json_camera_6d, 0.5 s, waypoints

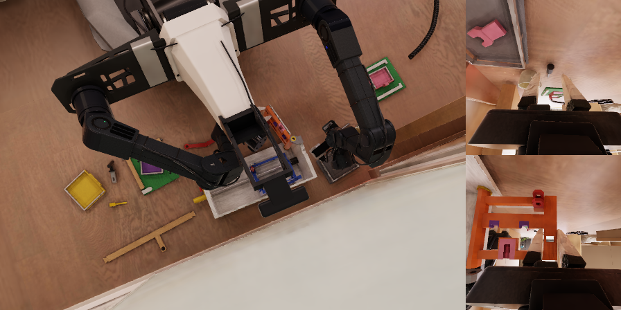R 115 -145 1418, 59 -29 75, -56 -82 12, 24. L 376 -77 1474, 28 -14 95, -62 -78 7, 36. Camera 1494, 0 -15 -99
{"right": {"position": [0.115, -0.145, 1.418], "rotation": [-0.587, 0.489, 0.645, -0.557, -0.823, 0.116], "gripper": 0.024}, "left": {"position": [0.376, -0.077, 1.474], "rotation": [-0.731, 0.609, 0.309, -0.622, -0.780, 0.067], "gripper": 0.036}}

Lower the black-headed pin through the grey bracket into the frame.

{"right": {"position": [0.115, -0.145, 1.418], "rotation": [-0.589, 0.488, 0.644, -0.556, -0.823, 0.115], "gripper": 0.010}, "left": {"position": [0.387, -0.084, 1.509], "rotation": [-0.737, 0.593, 0.325, -0.619, -0.785, 0.029], "gripper": 0.036}}
